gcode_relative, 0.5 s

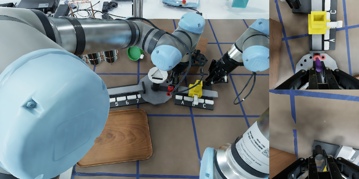R 480 -350 38, -3 26 -97, -100 -10 0, 23. L 443 -158 80, 0 1 -100, -99 17 0, 17. Camera 4 6 702, 54 1 -84, 1 -100 -1

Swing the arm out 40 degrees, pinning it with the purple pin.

T1 G91 G1 X-37.4 Y-0.5 Z0.0 A0.0 B0.1 C-8.2 S22.5
T2 G91 G1 X-9.5 Y2.8 Z0.1 A0.0 B0.2 C-8.4 S0.2
